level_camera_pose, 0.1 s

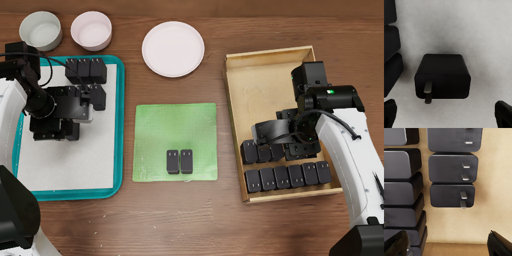R 235 744 187, 1 100 -1, -12 1 99, 67. L -323 775 244, 0 100 -2, 6 -2 -100, 82. Camera 877, 1 96 28, 100 -1 0
R559686297501600499488501599067 L419694311500600498506498400082

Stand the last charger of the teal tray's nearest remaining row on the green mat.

L419700311500600498506498400083
